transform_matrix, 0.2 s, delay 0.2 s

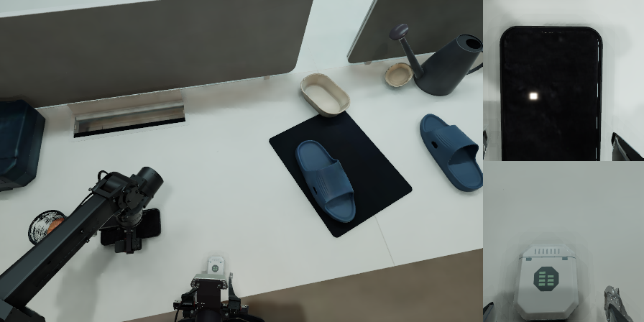R 223 -90 28, 80 -16 -58, -19 -98 2, 65. L 387 132 39, -1 38 -93, 100 4 1, 87. Camera 209 -153 761, 41 -6 -91, -13 -99 0
right matrix: 0.567 -0.190 0.801 0.223 -0.097 -0.982 -0.164 -0.090 0.818 0.015 -0.575 0.028; gripper: 0.065
left matrix: -0.042 0.999 -0.008 0.387 0.925 0.042 0.377 0.132 0.377 0.008 -0.926 0.039; gripper: 0.087

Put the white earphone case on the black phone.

right matrix: 0.576 -0.177 0.798 0.239 -0.097 -0.984 -0.148 -0.089 0.812 0.008 -0.584 0.015
left matrix: 0.104 0.950 0.293 0.367 0.977 -0.153 0.148 0.126 0.186 0.271 -0.944 0.091; gripper: 0.073
